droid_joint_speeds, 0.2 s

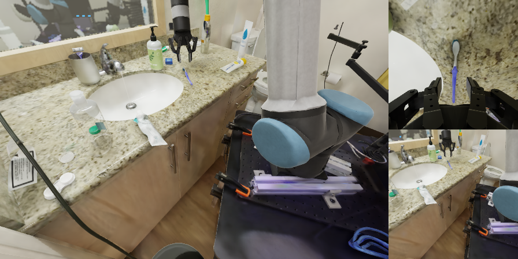R joints -235 -59 79 -86 -86 9, 454 -385 71, -18 38 -91, -90 -43 0, 40. Camera 302 347 358, 8 -70 -71, -99 -16 4

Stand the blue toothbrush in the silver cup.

[0.00, -0.01, 0.00, 0.00, 0.00, 0.00, 0.53]
